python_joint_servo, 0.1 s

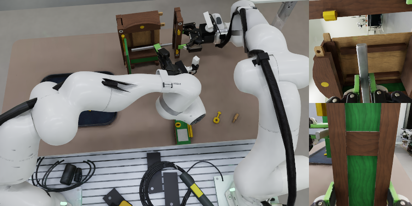R joints 4 39 -8 -96 89 81 -136, 628 -171 121, -8 100 0, 100 8 1, 73. L joints -31 39 -41 -98 112 78 -37, 538 -83 190, 94 34 -1, -1 -1 -100, 12. Camera -163 -29 1156, 43 -2 -90, -8 -100 -1
right.servo_j([0.064, 0.680, -0.146, -1.678, 1.548, 1.414, -2.373])
right.gripper.move(0.073)
left.servo_j([-0.548, 0.684, -0.712, -1.716, 1.962, 1.363, -0.638])
left.gripper.move(0.012)

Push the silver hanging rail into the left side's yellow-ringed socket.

right.gripper.move(0.033)
left.servo_j([-0.551, 0.687, -0.710, -1.716, 1.970, 1.363, -0.635])
left.gripper.move(0.000)
